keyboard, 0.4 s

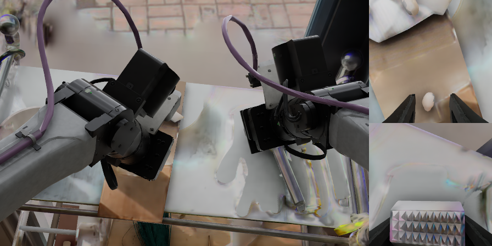R 180 694 474, -12 87 48, 95 -4 31, 60. L -20 678 406, 19 91 37, 90 0 -44, 31. Camera 714, 5 82 56, 100 -6 0

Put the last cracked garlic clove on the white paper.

R> x20
